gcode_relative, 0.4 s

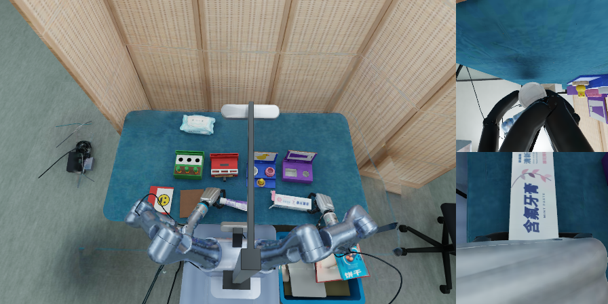R 276 -379 27, 8 64 -76, 99 -13 0, 56, tips -11 90 124, -25 134 144, -25 80 84, -39 82 69, -57 80 62. L 277 61 45, -12 -84 -53, 99 -16 2, 30, tips 27 93 115, 56 117 140, 46 80 85, 53 84 62, 67 80 48. Camera -134 30 1366, 47 1 -88, 3 -100 0

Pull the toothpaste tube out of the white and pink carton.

T1 G91 G1 X1.3 Y-1.1 Z-0.1 A0.2 B0.1 C-0.1 S49.0
T2 G91 G1 X0.0 Y0.0 Z0.0 A0.0 B0.0 C0.0 S14.2
